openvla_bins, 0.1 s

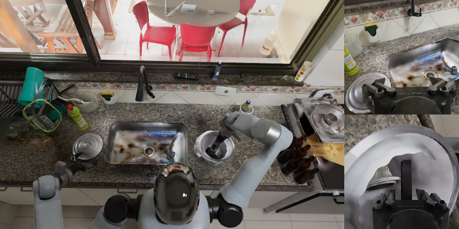R 239 239 1320, -37 71 60, -51 38 -77, 45. L -454 230 1169, 30 -30 91, 92 35 -18, 102. Camera 1479, 2 -56 -83

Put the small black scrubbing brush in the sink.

128 129 128 128 128 128 112 128 128 128 128 128 128 255
